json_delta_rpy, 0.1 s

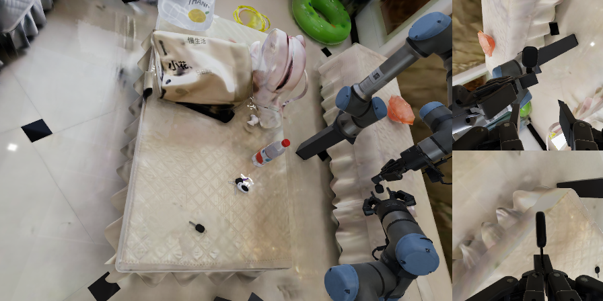R -2 -20 323, 6 41 -91, 14 90 42, 3. L 18 81 382, -9 -83 -54, 42 47 -78, 42. Camera 544 692 945, -6 -53 -84, -77 -52 38

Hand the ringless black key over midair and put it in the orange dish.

{"right": {"position": {"x": -16.7, "y": -1.4, "z": -2.6}, "rotation": {"roll": 0.0, "pitch": 0.0, "yaw": 1.3}, "grip": 0.00}}
